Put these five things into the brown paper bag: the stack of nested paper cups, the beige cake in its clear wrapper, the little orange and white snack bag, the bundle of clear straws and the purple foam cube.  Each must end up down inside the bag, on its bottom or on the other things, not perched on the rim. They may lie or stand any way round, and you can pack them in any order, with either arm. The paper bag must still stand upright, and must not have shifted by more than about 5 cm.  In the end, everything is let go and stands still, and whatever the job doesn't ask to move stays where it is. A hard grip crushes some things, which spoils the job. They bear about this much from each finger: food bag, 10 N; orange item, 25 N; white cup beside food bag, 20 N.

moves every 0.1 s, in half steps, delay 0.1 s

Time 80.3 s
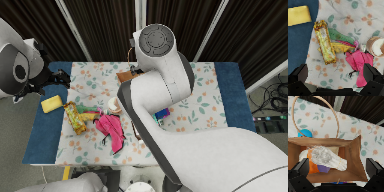C567 R504637337499594534595490528085e547555209 L414644316500600500596500529085e435558200

R471434469446500500500
R467430468442500501500
R466434475449500502500
R467440486463498504500
R473462496477498502500
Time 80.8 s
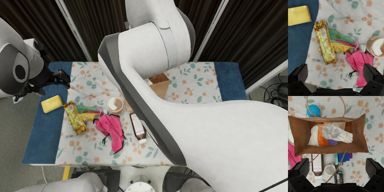C567 R501626330501600506596497528085e547554215 L414644316500600500596500529085e435558200

R478478495486498501500
R483486496490498502500
R485488493493498502500
R485488493494498501500
R488488493494498501500
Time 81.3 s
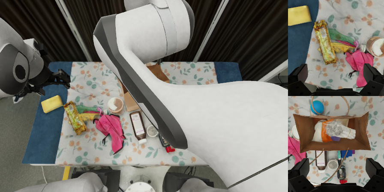C567 R500624330500600502596499528085e548554219 L414644316500600500596500529085e435558200

R488490495
R493492499
R496498502
hold
hold
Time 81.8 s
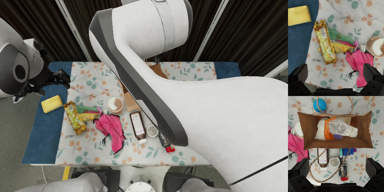C567 R499623330500600500596500529085e548554220 L414644316500600500596500529085e435558200

hold
hold
hold
hold
hold
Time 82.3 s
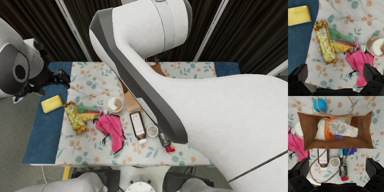C567 R498623330500600500596500529085e548554221 L414644316500600500596500529085e435558200

hold
hold
hold
hold
hold
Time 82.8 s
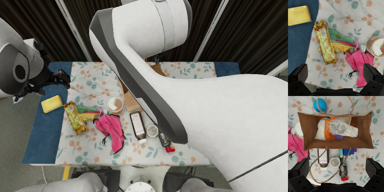C567 R498623330500600500596500529085e548554221 L414644316500600500596500529085e435558200

hold
hold
hold
hold
